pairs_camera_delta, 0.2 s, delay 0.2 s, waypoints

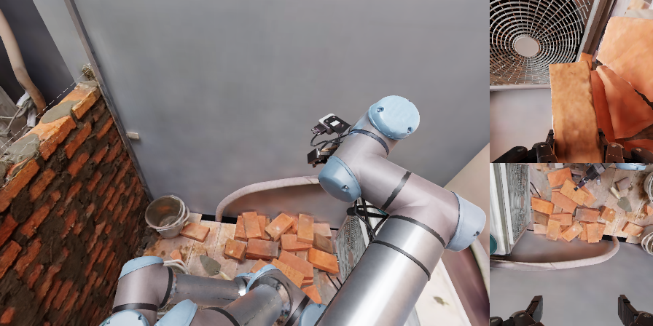R 245 1 702, -2 25 97, -100 0 -3, 88. L 214 638 1308, 69 -29 66, -21 79 57, 49. Camera 1534, 3 -69 -72

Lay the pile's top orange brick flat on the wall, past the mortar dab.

L: position x=-3 y=+0 z=+1 rotation rx=-0.1 ry=-0.5 rz=+0.3 grip=-39
